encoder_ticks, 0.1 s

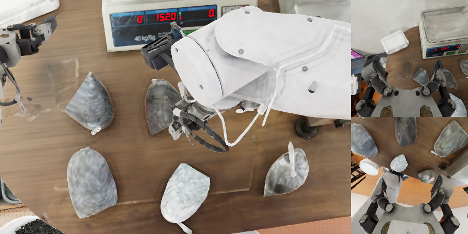R joints 18 -66 -5 -97 13 47 88, 367 -47 233, -4 4 -100, 43 -90 -5, 120. L joints 55 -68 -82 -113 66 9 -80, 555 244 288, 81 -11 -58, -15 -99 -3, 120. Camera 231 19 875, 21 -3 -98, -12 -99 0
2254,1302,1989,943,2192,2586,3045,120,2674,1274,1116,758,2794,2149,1137,120

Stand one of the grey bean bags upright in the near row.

2190,1191,1930,1142,2226,2471,3021,120,2674,1274,1116,758,2794,2149,1137,120
